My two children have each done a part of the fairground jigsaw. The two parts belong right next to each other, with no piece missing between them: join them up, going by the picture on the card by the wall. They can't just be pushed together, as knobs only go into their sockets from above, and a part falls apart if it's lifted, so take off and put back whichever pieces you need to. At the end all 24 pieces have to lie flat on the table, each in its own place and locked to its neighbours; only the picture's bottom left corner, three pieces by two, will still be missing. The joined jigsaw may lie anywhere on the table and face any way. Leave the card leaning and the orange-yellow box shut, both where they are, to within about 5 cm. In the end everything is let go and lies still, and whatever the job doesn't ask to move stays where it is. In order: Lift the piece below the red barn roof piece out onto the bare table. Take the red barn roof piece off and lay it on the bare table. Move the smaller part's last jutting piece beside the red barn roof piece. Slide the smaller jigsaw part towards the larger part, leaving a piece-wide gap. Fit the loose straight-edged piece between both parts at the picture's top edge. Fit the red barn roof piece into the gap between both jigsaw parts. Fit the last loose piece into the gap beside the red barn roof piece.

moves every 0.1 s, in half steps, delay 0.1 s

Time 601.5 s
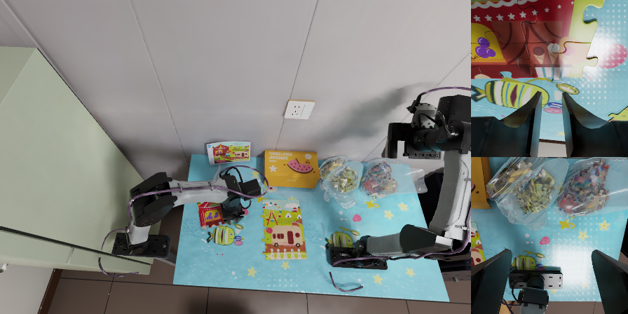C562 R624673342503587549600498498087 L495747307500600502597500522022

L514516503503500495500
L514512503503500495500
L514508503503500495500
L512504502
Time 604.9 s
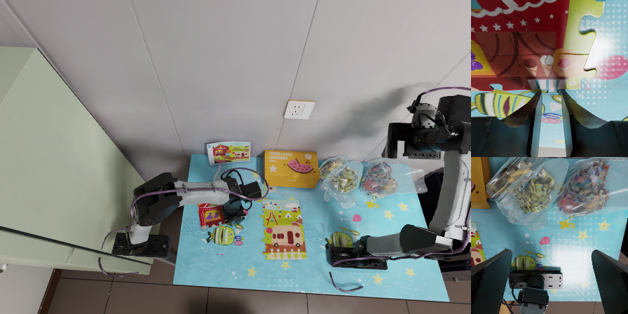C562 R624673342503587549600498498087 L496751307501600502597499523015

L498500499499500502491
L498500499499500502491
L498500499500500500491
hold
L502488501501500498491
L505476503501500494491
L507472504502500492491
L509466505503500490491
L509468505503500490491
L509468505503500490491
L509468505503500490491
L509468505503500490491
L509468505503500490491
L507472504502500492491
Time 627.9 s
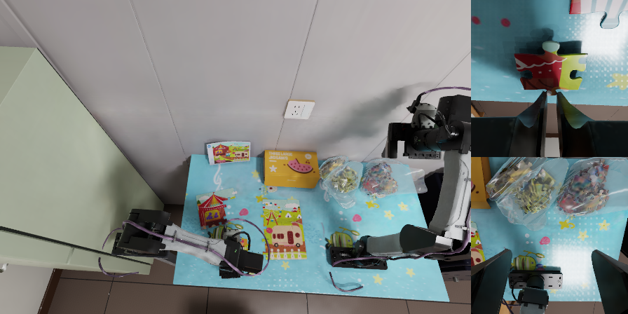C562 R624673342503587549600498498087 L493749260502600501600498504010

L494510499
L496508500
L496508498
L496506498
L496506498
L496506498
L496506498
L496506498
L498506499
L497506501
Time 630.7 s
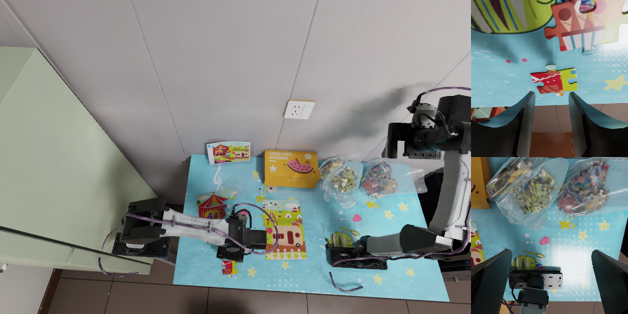C562 R624673342503587549600498498087 L492743274499600501598501480038

L491460590500560496509
L494460594500562496506
L492468597501562498509
L487474597500562500506
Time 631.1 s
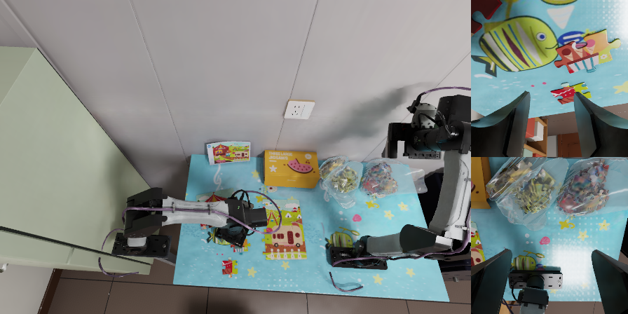C562 R624673342503587549600498498087 L492740288502600500590499457049

L487480597501562503510
L484484595501562503507
L486484596501562503508
L486484596501562503500
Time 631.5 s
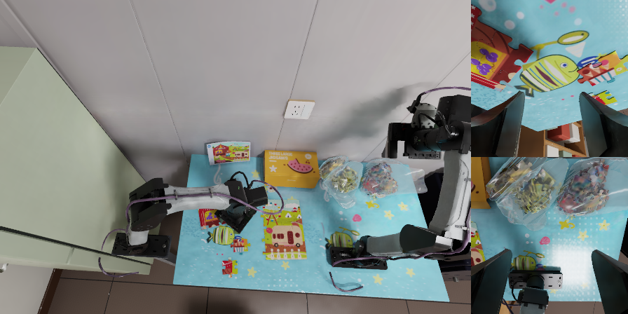C562 R624673342503587549600498498087 L491738302503600500577498436060

L487486595501562503500
L485486594501560503500
L484488591501558503500
L484488591501556503500
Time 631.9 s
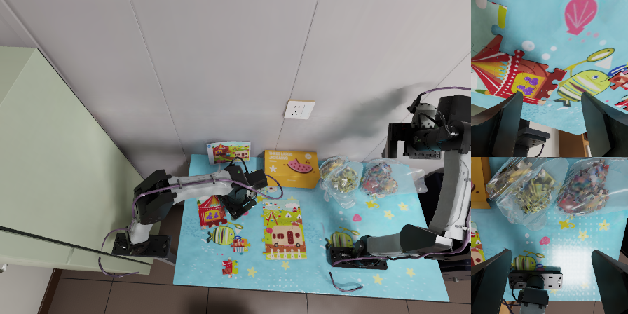C562 R624673342503587549600498498087 L491738316503600499558498418064

L485488589501556503500
L485488585501554503500
L488488562501540503500
L488502545500532504500
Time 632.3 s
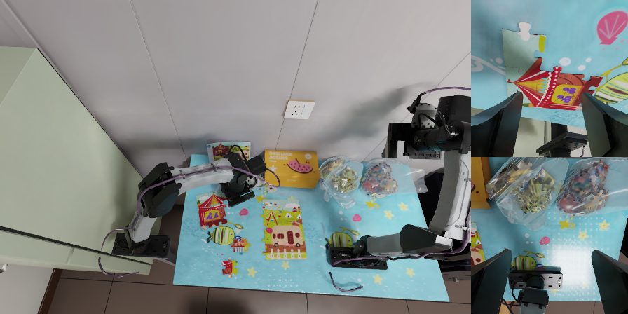C562 R624673342503587549600498498087 L490739329503600499536498407064

L489514535500526504500
L490522533501522503500
L493520535502516501500
L496516534503512499500
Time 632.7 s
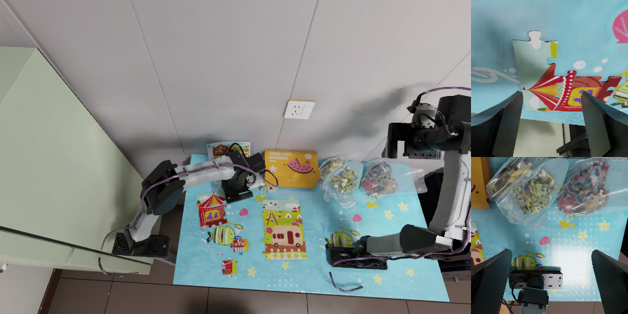C562 R624673342503587549600498498087 L489741331501600498527497404064

L495518527503510499500
L496520521502506501500
L495520518
L495520518
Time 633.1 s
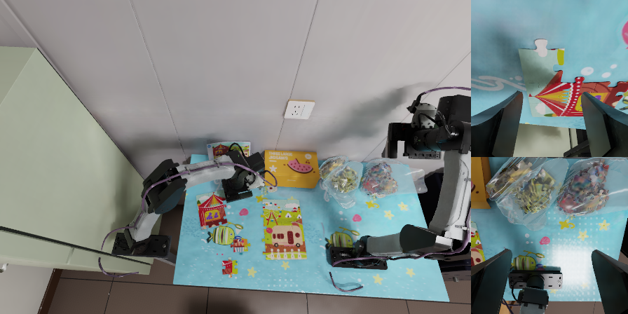C562 R624673342503587549600498498087 L489744333502600498524498403064

L493518517
L493516517
L493510517
L495506518
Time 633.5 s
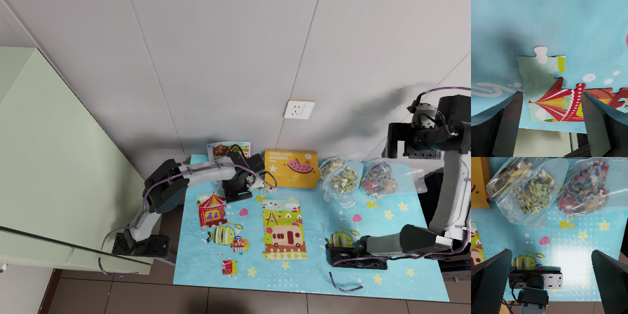C562 R624673342503587549600498498087 L489746333501600498524497403064

L493504517
L493504517
L493504517
L493504517
L492504516
L492502516
L493502514
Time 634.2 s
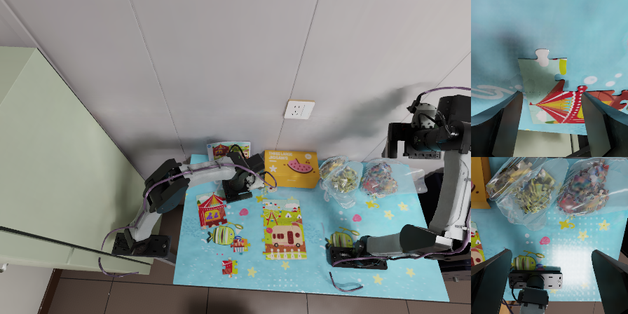C562 R624673342503587549600498498087 L489747333502600498524498403064

L494502511
L495502509
L495502509
L495502509
L495500509
L496500507
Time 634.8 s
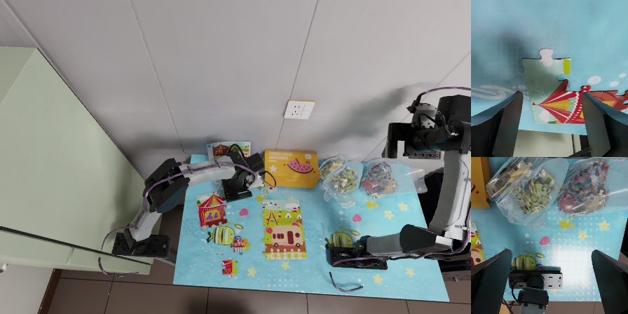C562 R624673342503587549600498498087 L489747334501600498523498403064

L498500504
hold
hold
L501504503501500498495
L501510503501500498495
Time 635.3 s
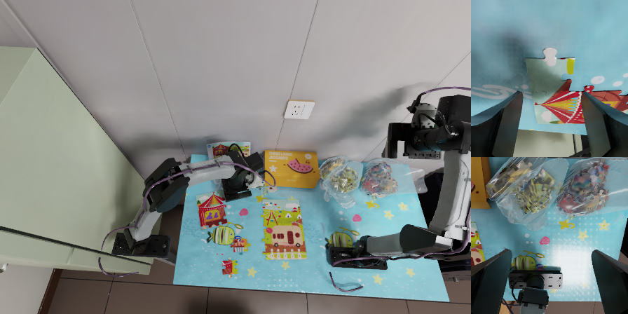C562 R624673342503587549600498498087 L488747335501600499523498403063

L500516504
L500514504
L502512505502500496500
L501506503
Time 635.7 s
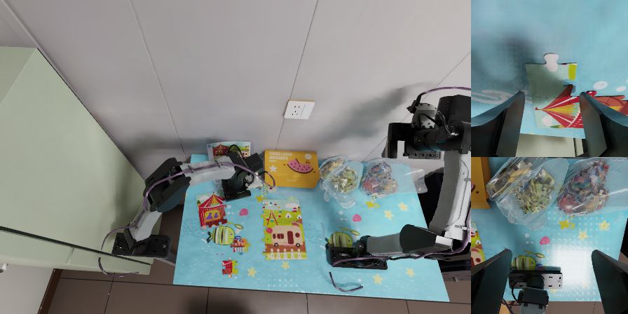C562 R624673342503587549600498498087 L488749335502600499523498403059

hold
L505496503
L505494503
L504494502
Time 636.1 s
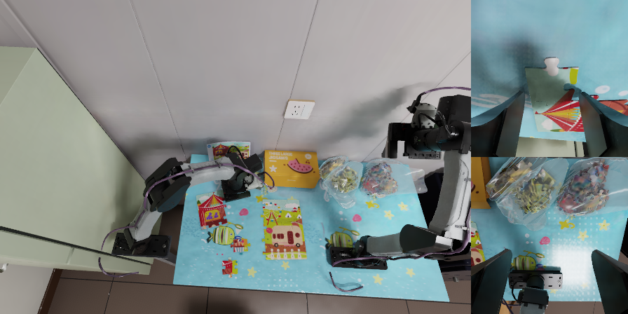C562 R624673342503587549600498498087 L488750335502600499523499403059

L504494502
L504494502
L502494501
L502494501
L502494501
L502494501
L502494501
L502494501
L502494501
L502494501
L502494501
L502494501
L502496501
L502496501
L502496501
L502494501
L502494501
L502494501
L502494501
L502496501
L502496501
L502494501
L502496501
L498506499498500504500
L495514497497500505500
L496514495496500507500
L494518495496500507500
L492524494495500509500
L493522496495500509500
L493522496495500509500
L496510498497500505500
L500500500499500502500
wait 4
L500500500499500502460
L500500500500500500460
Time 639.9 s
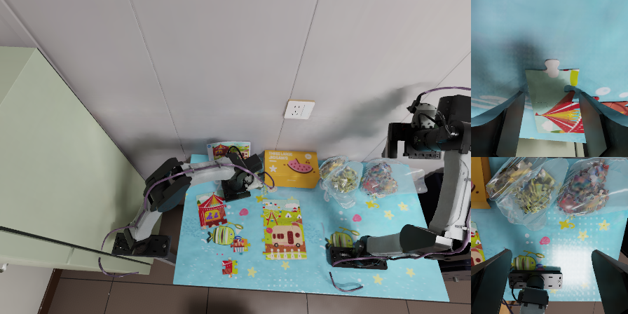C562 R624673342503587549600498498087 L488751335502600499523499403052

L500500500500500500460
L500500500500500500460
L500500500500500500460
hold
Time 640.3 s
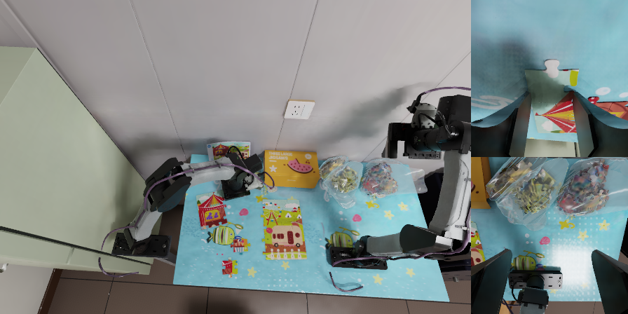C562 R624673342503587549600498498087 L488751335502600499523499403045

L504488502502500496490
L507476504504500493490
L509472505504500493490
L509468505505500491490
L509468505505500491490
L509468505505500491490
L509470505504500493490
L507472504504500493490
L507476504503500495490
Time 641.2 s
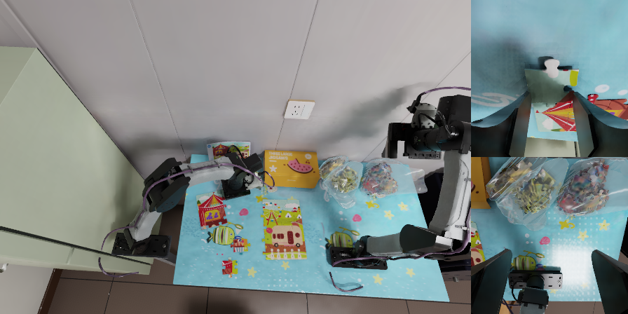C562 R624673342503587549600498498087 L488749335503600500523499403045

L505482503
L505484503
L505484503
L505484503
L505484503
L505484503
L504484502
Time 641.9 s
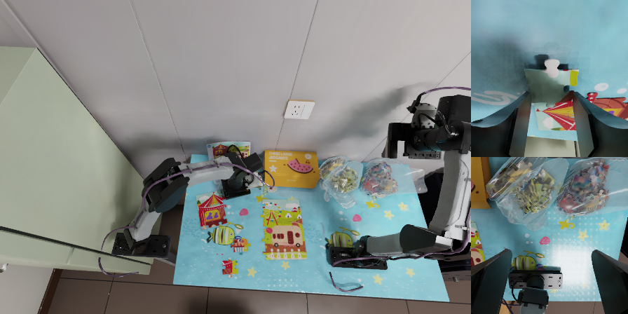C562 R624673342503587549600498498087 L489749336504600500523499403045

L504486502
L500490500
L498496499
hold
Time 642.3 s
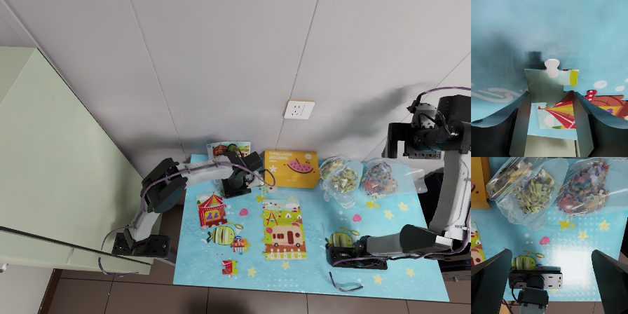C562 R624673342503587549600498498087 L489747336506600501523500403045

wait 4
L499482497
L501466498
L501442498
L501428498
L506446467499502502490
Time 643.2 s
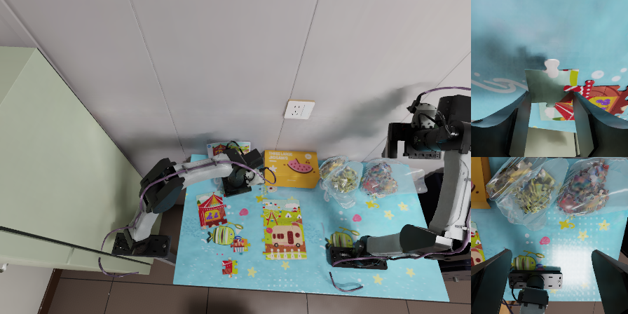C562 R624673342503587549600498498087 L490741336506600502523500403045

L513472437498504504490
L511498427496504507490
L520508411496504507490
L520512406496502507490
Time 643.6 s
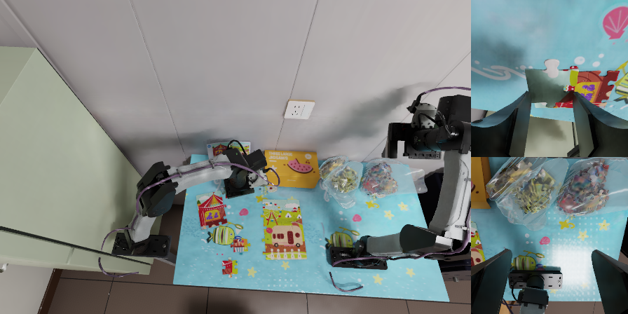C562 R624673342503587549600498498087 L493734331508600502519501402045

L515512411496500507490
L514512408496500507490
L515512406498500508490
L515512406498498508490
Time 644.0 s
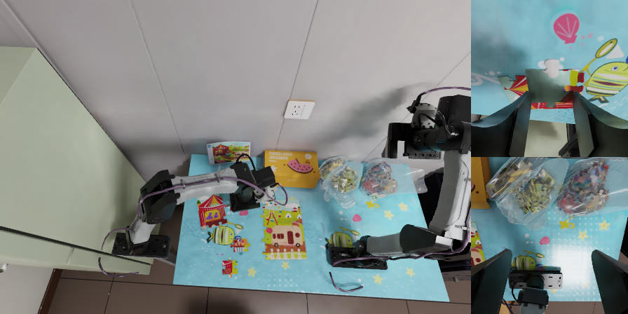C562 R624673342503587549600498498087 L497734318507600501515500401045

L516512405499498506490
L520512406499498506490
L522512406499498506490
L516512434499496506490
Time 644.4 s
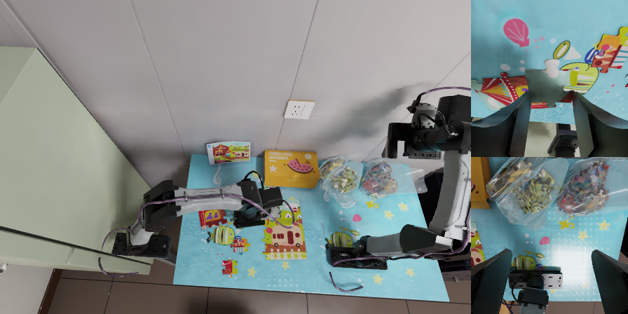C562 R624673342503587549600498498087 L500734303506600500511499401045

L519518433499498506490
L517528428499498511490
L523532413499500511490
L525538400500502513490
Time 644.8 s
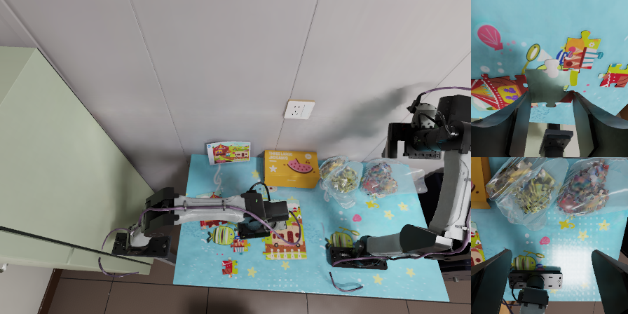C562 R624673342503587549600498498087 L505731293508600500509499400045

L521540400500500513490
L517540412500498513490
L516540414500498513490
L517540412502498514490
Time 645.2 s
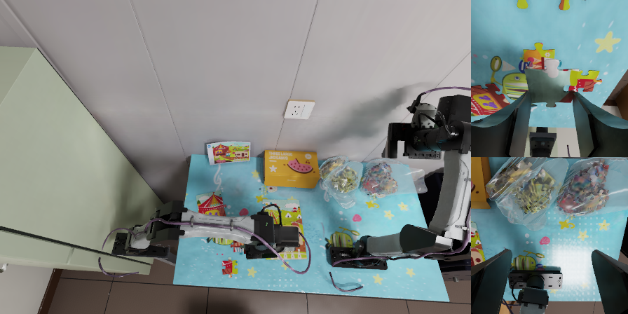C562 R624673342503587549600498498087 L510732279508600499505498400045

L513542419502498514490
L506566433502498514490
L496582451501496516490
L497592462502496514490
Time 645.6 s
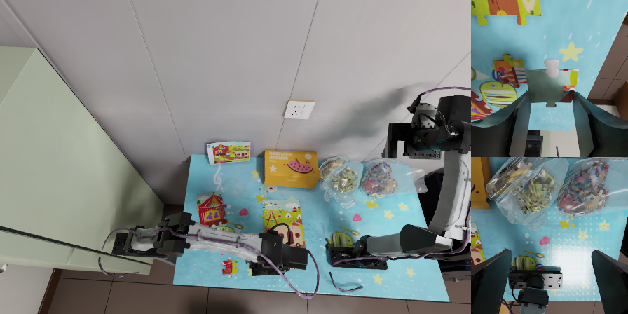C562 R624673342503587549600498498087 L513733268507600498503498400045

L500582470501496512490
L502582474501498507490
L500580478501498507490
L499584481501498507490
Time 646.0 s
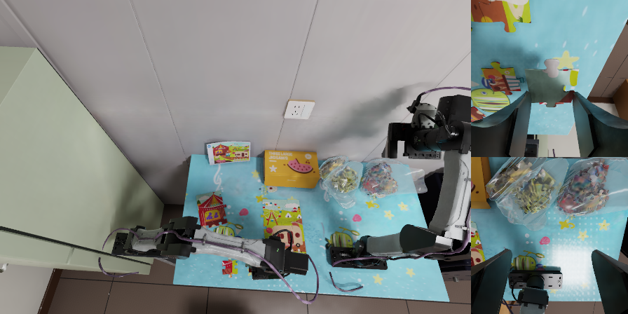C562 R624673342503587549600498498087 L513738266504600499503498400045

L498580483501498507490
L496578482501498507490
L496574482501498507490
L496570482501498507490
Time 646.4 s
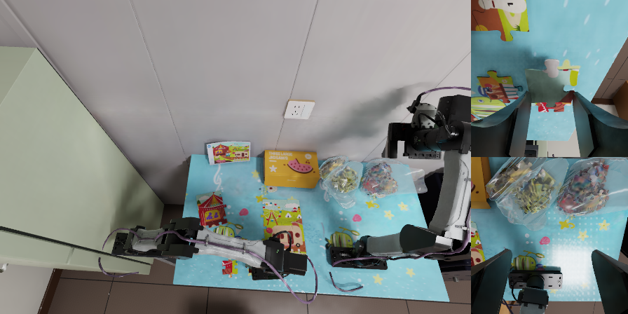C562 R624673342503587549600498498087 L514742266505600498504498400045

L495570484500498509490
L493570483502498510490
L490564484502498510490
L490556484502498510490
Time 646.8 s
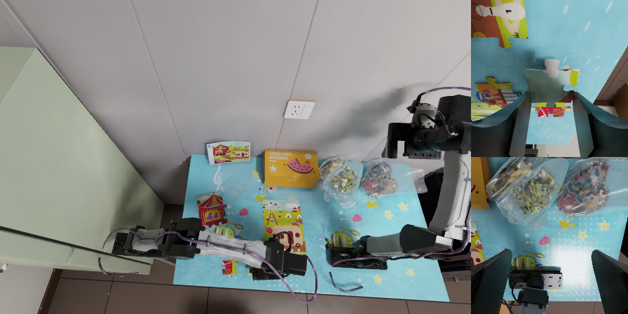C562 R624673342503587549600498498087 L514744266505600498504498400045

L490554484500498509490
L490554484500498509490
L490552484501498507490
L490554484500498509490
L490552484500498509490
L492550485501498507490
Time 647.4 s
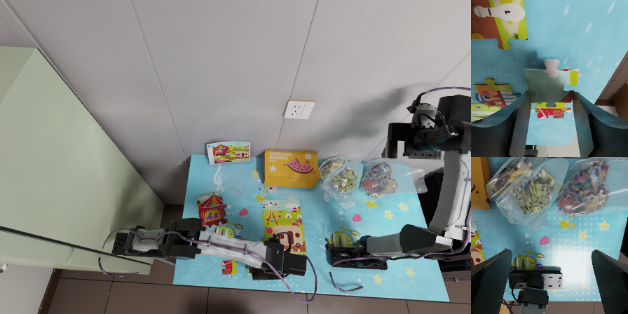C562 R624673342503587549600498498087 L514744266505600499504498400045

L492550485501498507490
L492550485501498507490
L490550484501498507490
L490550484500498509490
L491546486500498509490
L495540488501498507490
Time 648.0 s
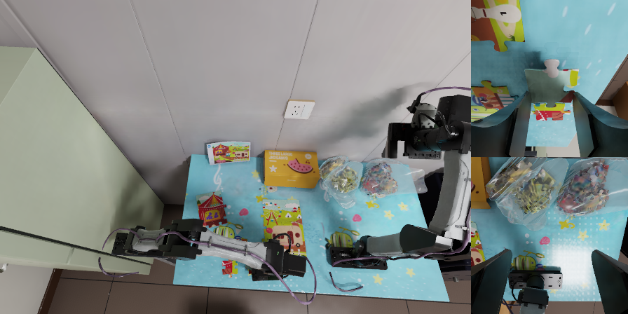C562 R624673342503587549600498498087 L514746265504600499504498400045

L495536488
L497534489
L497532489
L497534489
L497532489
L497532489
L497534489
L497532489
L497532489
L497532489
L497532489
L497534494
L497536501
L497538501
L497536501502500505490
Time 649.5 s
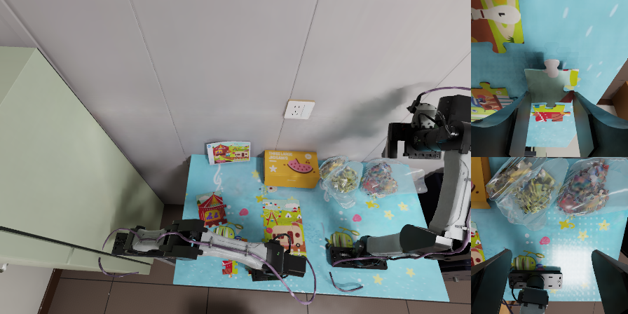C562 R624673342503587549600498498087 L514747265503600499504499400045

L496536500501500507490
L496536500501500507490
L495536502501500507490
L496534500502500505490
L496532500
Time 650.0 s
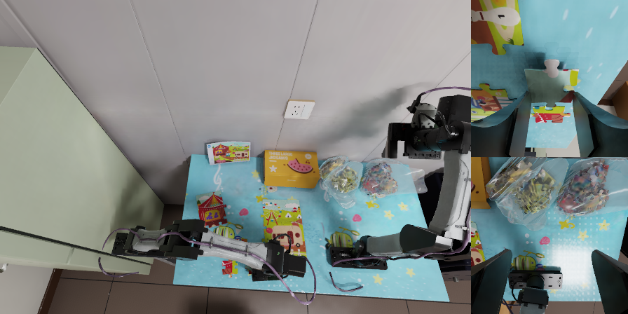C562 R624673342503587549600498498087 L514747265503600499504499400045

L496532500
L497532501
L497532501
L497532501
L497532501
L497532501
L497528501
L497518501
L497508501
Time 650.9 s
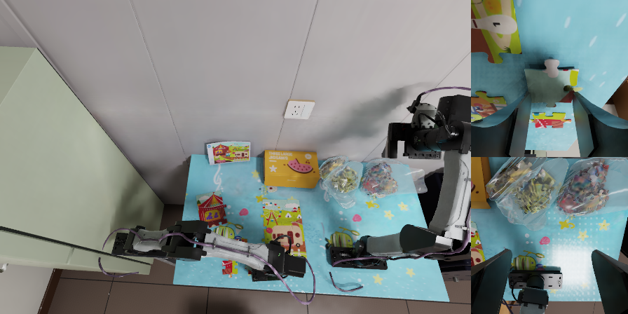C562 R624673342503587549600498498087 L513750265501600499504499400045

hold
hold
hold
hold
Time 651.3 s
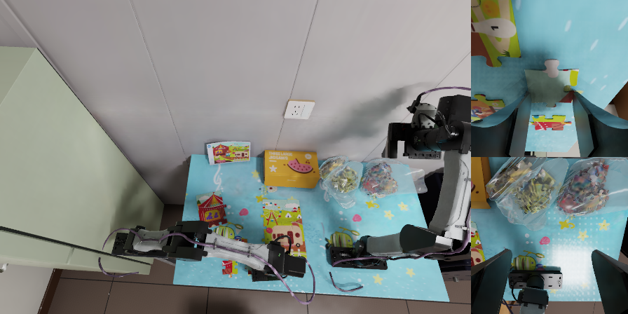C562 R624673342503587549600498498087 L513751265501600499504499400045

R479508493504490502500 L499500502500500500514
R457516487506482505500 L500500500500500500514
R438522481511474508500 L500482500500500500513
R425514483519468510500 L500466500
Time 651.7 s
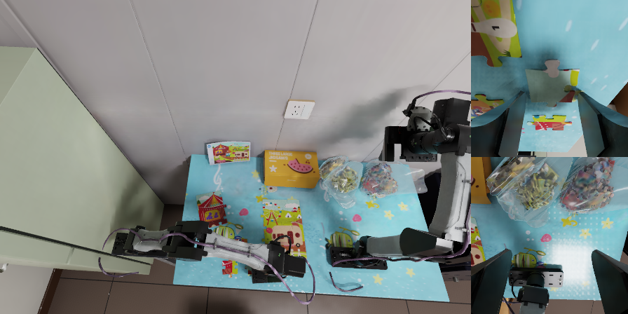C562 R621676340501588547600499501087 L513751265501600499504499400057

R421512488525464513500 L500442500
R419514491525462513500 L500418500
R421518495524464515500 L478416516500498500500
R424516499522466514500 L450424535499496502500
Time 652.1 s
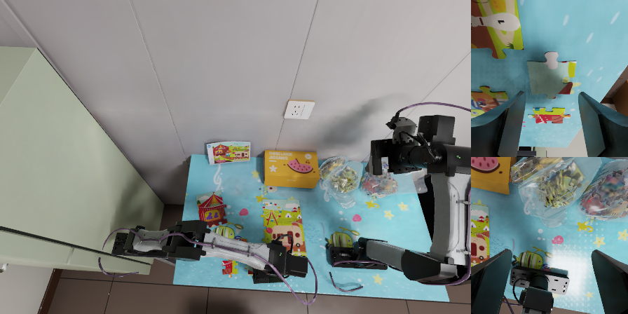C562 R610681334489585552598502517087 L514747265502600499504499400057

R434512501520470513500 L431430545
R431512502522470514500 L431426554499494497508
R430516500522468514500 L438426558499494493508
R428516496521468516500 L443434554497496492500
